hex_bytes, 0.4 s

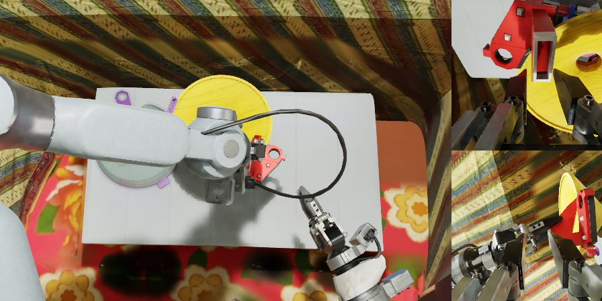R 143 1051 209, -49 -2 87, -6 100 -1, 25. L 49 1091 305, 23 94 25, -97 20 16, 26. Camera 1316, 0 96 27, 100 0 0

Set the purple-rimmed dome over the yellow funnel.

800800800800800800C287D287A5EA7B77F4783BD5
